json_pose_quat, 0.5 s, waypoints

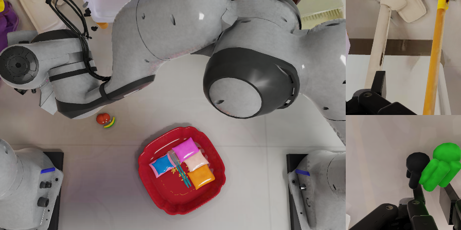R 282 386 15, 27 32 -91, -81 58 -4, 23. L 350 446 416, 51 0 -86, -2 100 -2, 89. Camera -13 -4 860, 21 1 -98, 1 -100 -1
{"right": {"position": [0.282, 0.386, 0.015], "rotation": [0.199, -0.451, 0.866, 0.079], "gripper": 0.023}, "left": {"position": [0.350, 0.446, 0.416], "rotation": [0.262, -0.013, 0.965, -0.005], "gripper": 0.089}}

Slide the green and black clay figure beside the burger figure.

{"right": {"position": [0.243, 0.318, 0.018], "rotation": [0.193, -0.444, 0.872, 0.078]}}
